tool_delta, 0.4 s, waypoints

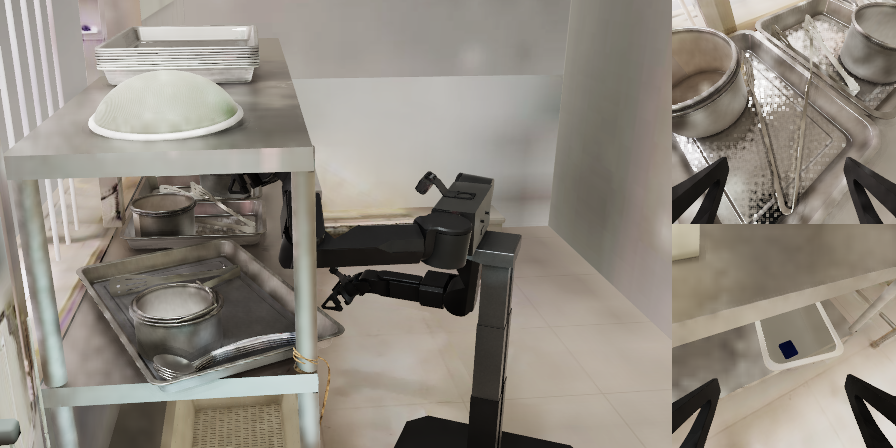R -21 1129 2346, -75 55 38, 35 -15 92, 100. L -254 602 1958, -65 58 49, 58 -3 81, 89. Base. Camera 740, 0 34 94, 100 0 0

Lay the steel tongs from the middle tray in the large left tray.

R500500500500500500499 L516516567481485498480 B500500500
